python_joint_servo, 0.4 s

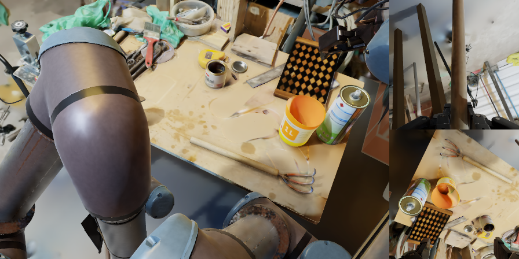R joints 44 -126 111 -93 -69 -42, 374 -364 407, 46 4 -89, 0 100 4, 87. L joints 18 -52 144 -153 -35 -106, 416 169 -66, 71 52 -48, -44 85 27, 24. Camera -117 -13 861, 57 -8 -82, -5 -100 6
right.servo_j([0.770, -2.197, 1.945, -1.629, -1.209, -0.729])
right.gripper.move(0.087)
left.servo_j([0.309, -0.907, 2.521, -2.665, -0.603, -1.850])
left.gripper.move(0.024)

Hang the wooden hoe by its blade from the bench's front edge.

left.servo_j([0.383, -0.569, 2.244, -2.441, -0.555, -2.430])
left.gripper.move(0.000)
